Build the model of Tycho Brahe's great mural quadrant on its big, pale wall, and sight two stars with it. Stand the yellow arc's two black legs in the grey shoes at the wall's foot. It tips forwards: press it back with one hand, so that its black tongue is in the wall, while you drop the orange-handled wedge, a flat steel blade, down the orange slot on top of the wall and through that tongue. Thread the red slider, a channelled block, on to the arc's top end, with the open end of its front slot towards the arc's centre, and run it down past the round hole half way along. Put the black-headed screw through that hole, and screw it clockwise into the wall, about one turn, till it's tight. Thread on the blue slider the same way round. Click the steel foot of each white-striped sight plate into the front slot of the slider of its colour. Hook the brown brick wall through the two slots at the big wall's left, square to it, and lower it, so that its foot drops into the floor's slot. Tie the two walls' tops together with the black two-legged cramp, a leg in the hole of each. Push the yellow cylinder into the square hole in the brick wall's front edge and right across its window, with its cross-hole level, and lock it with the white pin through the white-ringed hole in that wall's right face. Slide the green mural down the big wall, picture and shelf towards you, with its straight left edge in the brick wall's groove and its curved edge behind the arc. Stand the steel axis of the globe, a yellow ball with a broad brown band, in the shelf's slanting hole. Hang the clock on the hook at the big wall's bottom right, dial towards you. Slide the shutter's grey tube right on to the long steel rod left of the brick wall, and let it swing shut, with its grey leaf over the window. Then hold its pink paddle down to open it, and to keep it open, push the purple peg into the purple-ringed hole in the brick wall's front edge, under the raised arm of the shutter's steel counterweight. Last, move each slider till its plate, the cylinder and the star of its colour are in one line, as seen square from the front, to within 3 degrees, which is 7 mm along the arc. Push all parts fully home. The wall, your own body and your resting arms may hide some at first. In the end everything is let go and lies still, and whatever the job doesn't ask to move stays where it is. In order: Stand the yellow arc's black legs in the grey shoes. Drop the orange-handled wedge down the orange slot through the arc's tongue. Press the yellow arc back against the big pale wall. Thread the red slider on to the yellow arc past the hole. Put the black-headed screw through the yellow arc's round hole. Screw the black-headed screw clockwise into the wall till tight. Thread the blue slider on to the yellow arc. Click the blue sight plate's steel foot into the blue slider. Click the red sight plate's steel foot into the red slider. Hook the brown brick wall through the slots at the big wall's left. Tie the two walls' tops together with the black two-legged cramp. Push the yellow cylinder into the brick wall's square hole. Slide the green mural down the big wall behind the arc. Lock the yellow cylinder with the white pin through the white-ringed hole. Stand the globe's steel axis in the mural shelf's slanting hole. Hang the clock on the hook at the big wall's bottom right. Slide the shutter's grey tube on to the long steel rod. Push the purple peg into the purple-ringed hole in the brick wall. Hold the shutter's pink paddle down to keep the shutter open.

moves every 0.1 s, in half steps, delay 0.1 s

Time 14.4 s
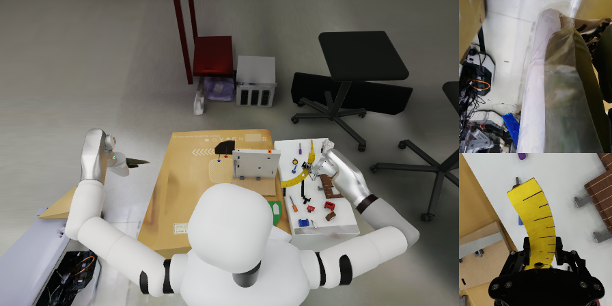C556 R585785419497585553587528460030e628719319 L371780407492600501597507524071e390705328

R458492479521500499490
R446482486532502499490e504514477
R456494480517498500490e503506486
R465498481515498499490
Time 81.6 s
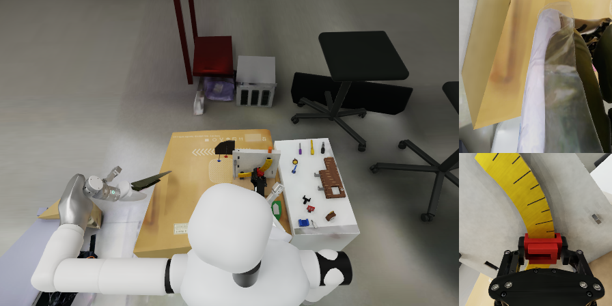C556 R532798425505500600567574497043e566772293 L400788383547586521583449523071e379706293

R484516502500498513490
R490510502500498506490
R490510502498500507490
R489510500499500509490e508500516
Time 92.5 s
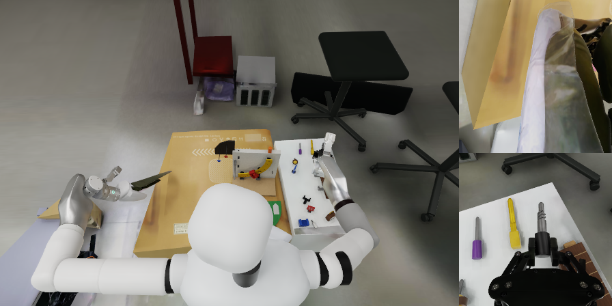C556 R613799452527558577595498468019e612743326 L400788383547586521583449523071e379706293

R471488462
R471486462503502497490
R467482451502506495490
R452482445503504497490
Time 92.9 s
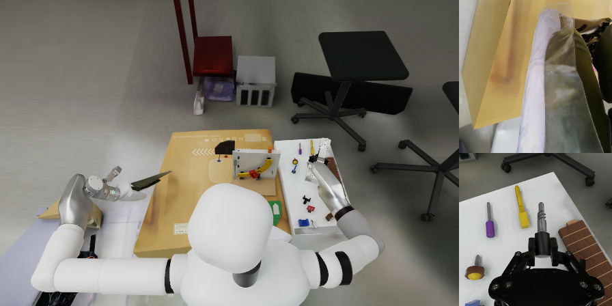C556 R606795443531557576594497465019e614744320 L400788383547586521583449523071e379706293

R469488463
R467494463500500496490
R462490455500502494490
R442490449500498496490
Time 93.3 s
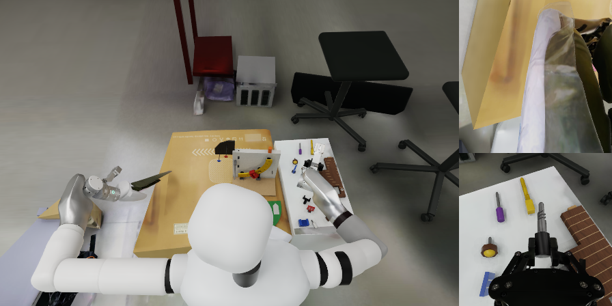C556 R598793434534555576593494463019e615745317 L400788383547586521583449523071e379706293

R464494466e496516482
R463498469501498497490e492518484
R451498461501498497490
R432496455500494496490
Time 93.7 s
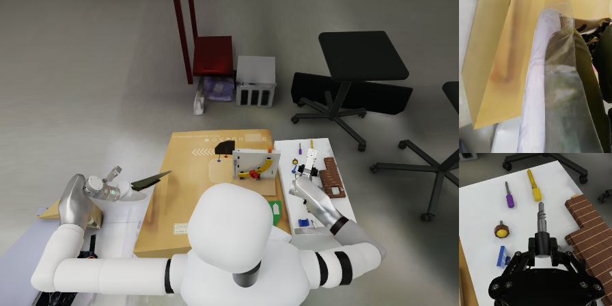C556 R590791427535553577593492464019e615747315 L400788383547586521583449523071e379706293

R457500471
R455500476499494498490e486518492
R447498473500494496490e475532484
R428506463499492496490
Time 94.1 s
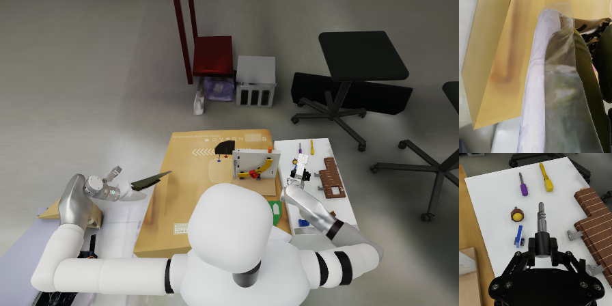C556 R580791421534552579594488467019e613749314 L400788383547586521583449523071e379706293

R454506474
R453506477498492501490
R443506474499490496490
R429510469498488494490e468528489
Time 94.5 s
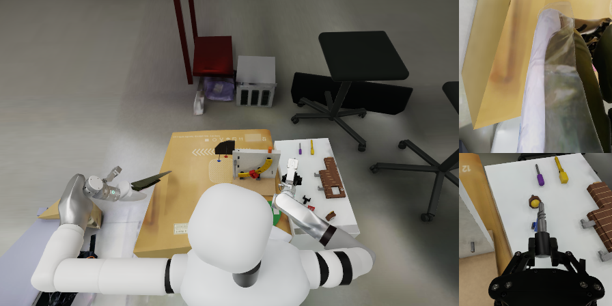C556 R570791416531551580595485473019e608754312 L400788383547586521583449523071e379706293

R449510477499492498490
R449508477497492499490
R441506473499490496490
R427504472499486496490e462530484
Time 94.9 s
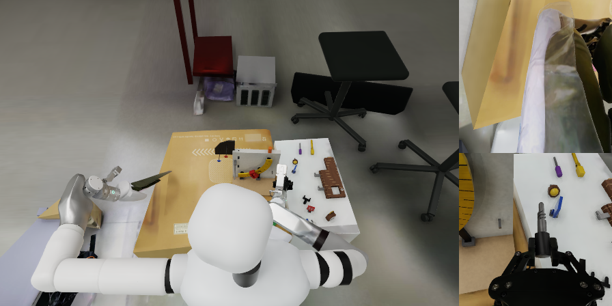C556 R558793411527551581596482479019e603758310 L400788383547586521583449523071e379706293

R450506480499492498490e462530474
R450510476497494499490
R443508474499492496490
R431510470499488496490e453528473
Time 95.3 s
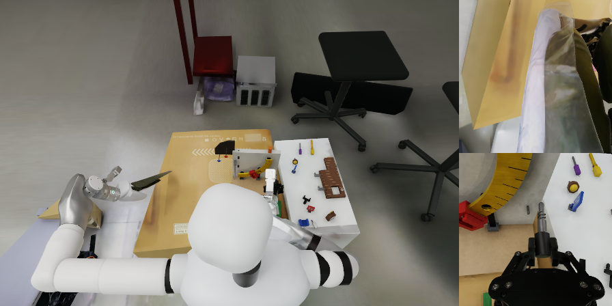C556 R547794406523551583597479486019e596763308 L400788383547586521583449523071e379706293

R450506480499492496490e454530462
R459510481497496499490
R463506488499494498490
R463506488497492499490e464518471
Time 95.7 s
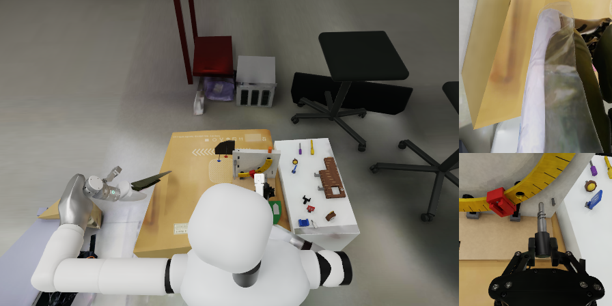C556 R537795403520551584597476492019e589767303 L400788383547586521583449523071e379706293

R471506492e458520462
R482508492498500501490
R493504503
R500502511e479508484
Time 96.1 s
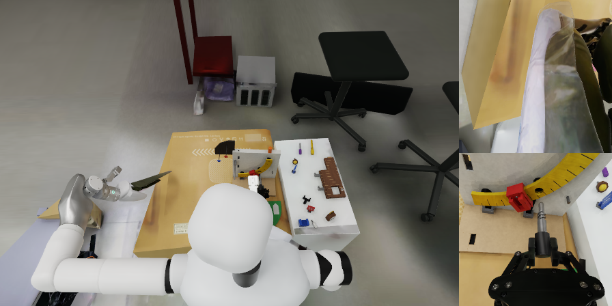C556 R533796402518552584597475495019e583769300 L400788383547586521583449523071e379706293

R499500515e477508483
R502502510
R502502512
R502500512
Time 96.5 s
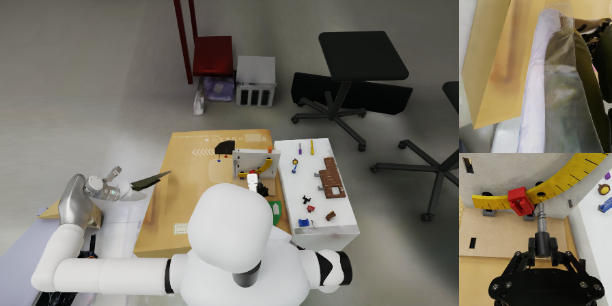C556 R532796404518552584597475495019e580770299 L400788383547586521583449523071e379706293

R501498515e485504493
R502498510e486504490
hold
R504502499
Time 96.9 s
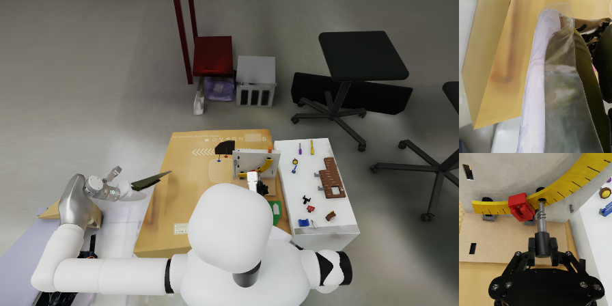C556 R532796407518551584597475495019e578771298 L400788383547586521583449523071e379706293

hold
hold
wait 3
R501500502502498499490
R500498504
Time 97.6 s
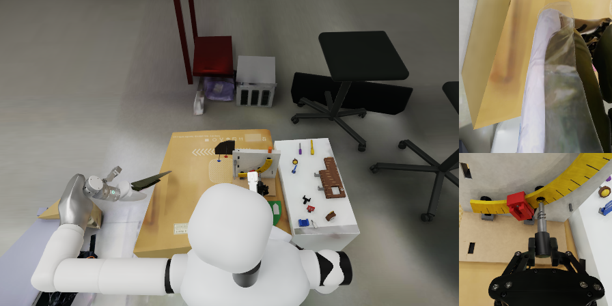C556 R532796407518551584597475495019e578771298 L400788383547586521583449523071e379706293

R502500512
R503500518
R504498516
R500498513
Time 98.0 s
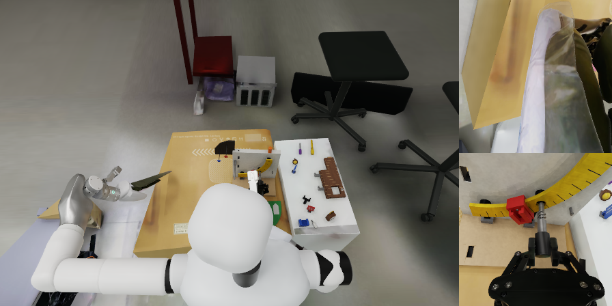C556 R533796409518551584597474495019e578771299 L400788383547586521583449523071e379706293

R499498513e491502499
R499496513e489502500
R500498511
R502500510
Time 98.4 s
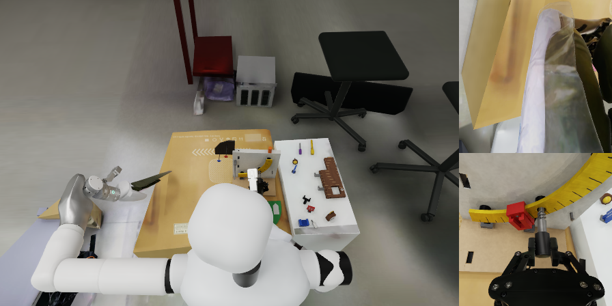C556 R533796411518551584597474495019e577771300 L400788383547586521583449523071e379706293

R500498513
R500498513
R500498506
R500498504
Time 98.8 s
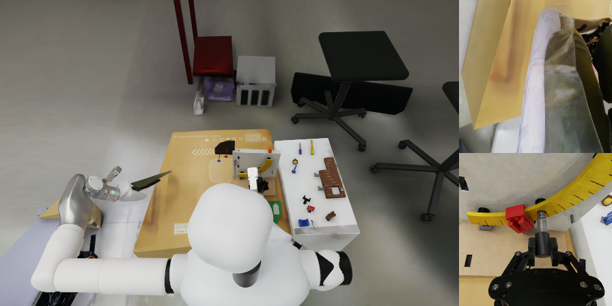C556 R533796412518551584597474495019e577771301 L400788383547586521583449523071e379706293

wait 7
R501500502
R500500506503498501490
R501500508
R502500506
